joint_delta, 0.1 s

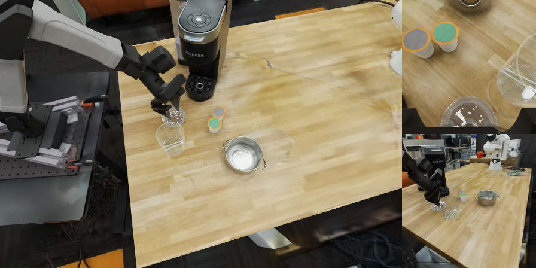R joints 14 124 78 -17 30 44, 462 56 35, 51 -39 -77, -61 -79 0, 46. Camera 542 -358 664, 3 45 -89, 100 -7 -1

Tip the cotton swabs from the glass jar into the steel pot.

R479466556381469543499
